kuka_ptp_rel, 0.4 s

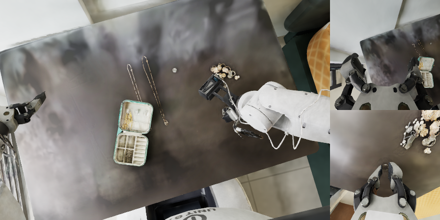R joints -40 -32 10 -111 -30 22 57, 324 -206 22, 19 13 -97, 57 -82 0, 16. L joints 87 -76 -111 -118 56 -26 -65, 460 328 232, 78 -26 -57, -30 -95 2, 120. Camera 221 20 931, 16 -4 -99, -24 -97 0

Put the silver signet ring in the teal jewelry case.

R: PTP_REL {A1 5.17, A2 -6.62, A3 0.08, A4 -7.52, A5 -2.07, A6 10.87, A7 12.22}
R: GRIP(1.0)
